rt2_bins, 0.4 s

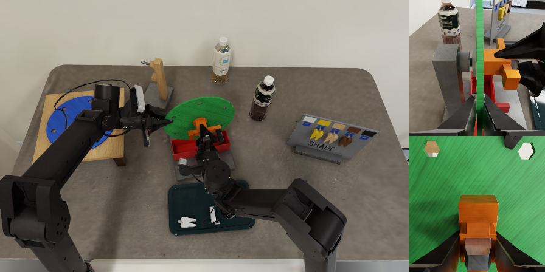R 419 1 180, 98 21 -1, 1 1 100, 29. L 431 97 208, 21 -90 -38, -97 -23 1, 5. Camera 1 3 873, 50 -1 -87, 0 -100 1

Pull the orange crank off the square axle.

0 102 123 128 128 128 128 206 128 128 128 128 128 128 255
